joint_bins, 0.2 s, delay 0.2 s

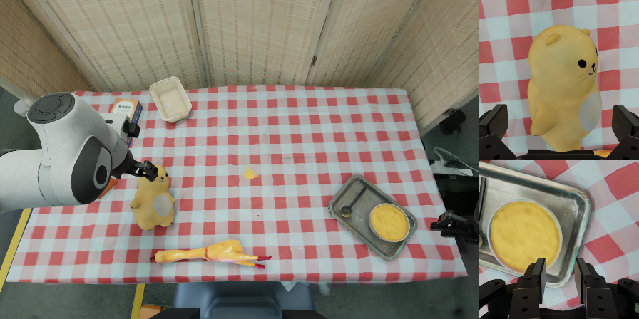R joints -18 -6 -26 -145 12 136 -68, 341 -526 171, 9 17 -98, -46 -87 -19, 25. L joints 4 -7 0 -140 0 133 -37, 463 282 210, -1 0 -100, -8 -100 0, 85. Camera 246 -14 864, 38 2 -92, 2 -100 -2

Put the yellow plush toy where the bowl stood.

128 128 128 128 128 128 128 76 128 139 128 125 128 143 127 254
